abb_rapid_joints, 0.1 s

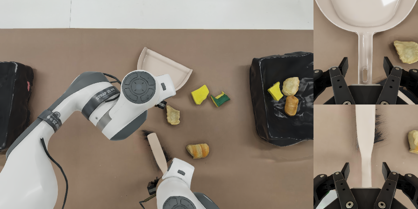R joints 43 -4 5 -135 0 131 30, 323 -36 93, 0 -1 -100, 34 -94 1, 67. L joints -5 33 -39 -88 25 119 -20, 607 34 109, 8 -4 -100, -44 -90 0, 67. Camera 496 25 856, 12 -4 -99, -1 -100 3
T_ROB_R: MoveAbsJ [42.6,-4.2,5.0,-135.0,0.2,131.0,29.6], vmax, fine, tool0;
T_ROB_R: g_MoveTo 67.2;
T_ROB_L: MoveAbsJ [-4.6,33.3,-39.4,-87.7,24.5,118.6,-19.7], vmax, fine, tool0;
T_ROB_L: g_MoveTo 67.4;

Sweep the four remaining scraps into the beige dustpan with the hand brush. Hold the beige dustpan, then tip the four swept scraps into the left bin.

T_ROB_R: MoveAbsJ [42.6,-2.1,5.1,-136.0,-0.1,134.2,29.8], vmax, fine, tool0;
T_ROB_R: g_MoveTo 67.5;
T_ROB_L: MoveAbsJ [-5.4,35.1,-38.3,-88.0,25.5,120.6,-19.6], vmax, fine, tool0;
T_ROB_L: g_MoveTo 67.8;
